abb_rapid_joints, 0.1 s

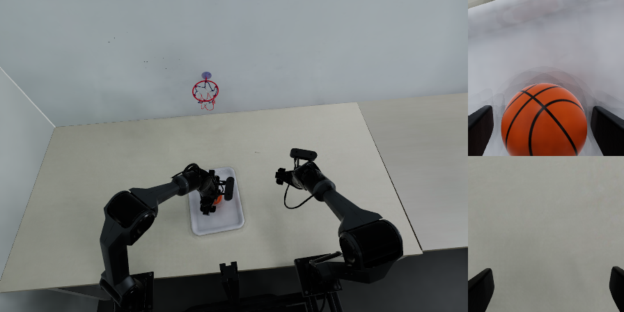R joints 8 82 -43 -20 36 43, 296 -275 122, 38 -12 -92, -29 -96 0, 99. L joints -43 113 -69 0 39 59, 301 30 26, 14 -12 -98, -97 18 -16, 83. Camera -124 -31 976, 54 -3 -84, -8 -100 -2
T_ROB_R: MoveAbsJ [8.2,81.6,-42.7,-20.2,36.3,43.1], vmax, fine, tool0;
T_ROB_R: g_MoveTo 98.9;
T_ROB_L: MoveAbsJ [-43.2,112.8,-69.4,0.1,39.0,59.4], vmax, fine, tool0;
T_ROB_L: g_MoveTo 83.4;

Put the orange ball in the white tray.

T_ROB_R: g_MoveTo 99.8;
T_ROB_L: MoveAbsJ [-43.3,108.4,-69.6,0.2,43.5,59.0], vmax, fine, tool0;
T_ROB_L: g_MoveTo 89.4;
